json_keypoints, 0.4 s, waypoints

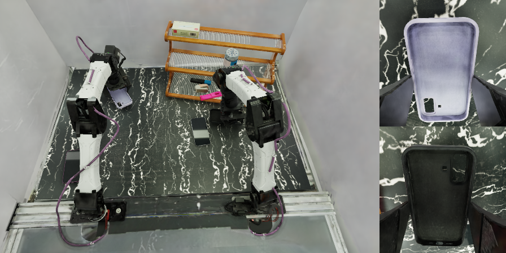R 380 -228 63, -6 -35 -94, -99 14 2, 75. L 530 280 63, 31 20 -93, 51 -86 -2, 75. Camera -174 -20 898, 52 -3 -86, -4 -100 1
{"right": {"points": [387.2, -186.4, 175.3, 426.7, -234.6, 62.2, 332.4, -221.2, 63.7]}, "left": {"points": [492.6, 256.3, 174.7, 553.9, 239.2, 62.4, 505.8, 321.2, 63.9]}}

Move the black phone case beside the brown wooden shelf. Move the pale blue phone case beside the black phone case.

{"right": {"points": [377.7, -125.5, 180.0, 415.2, -156.2, 66.9, 363.2, -173.7, 67.7]}, "left": {"points": [369.4, 170.3, 183.9, 420.8, 173.5, 72.1, 390.5, 219.2, 72.9]}}
